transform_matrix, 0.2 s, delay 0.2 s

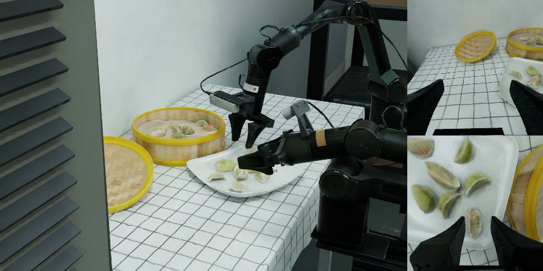R 298 37 71, 15 17 -97, 95 -30 9, 38. L 174 297 160, 94 2 -33, -3 -99 -16, 99. Camera -156 1245 619, 39 -84 -38, -91 -42 0
right matrix: 0.275 0.950 0.150 0.298 0.938 -0.299 0.174 0.037 0.210 0.093 -0.973 0.071; gripper: 0.038
left matrix: 0.333 -0.034 0.942 0.174 -0.161 -0.987 0.022 0.297 0.929 -0.159 -0.334 0.160; gripper: 0.099

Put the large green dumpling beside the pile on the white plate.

right matrix: 0.480 0.848 0.227 0.337 0.828 -0.523 0.202 0.026 0.290 0.091 -0.953 0.126; gripper: 0.037
left matrix: 0.333 -0.033 0.942 0.174 -0.161 -0.987 0.022 0.297 0.929 -0.159 -0.334 0.161
